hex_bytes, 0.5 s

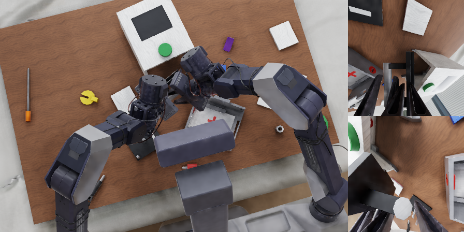R -3 1204 237, -60 79 -5, 71 50 -50, 31. L -30 1179 259, 20 79 57, -67 -31 67, 7. Camera 1342, 0 99 15, 100 0 0

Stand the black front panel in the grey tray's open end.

7FB80183E800800800A76800800800800800800FFF
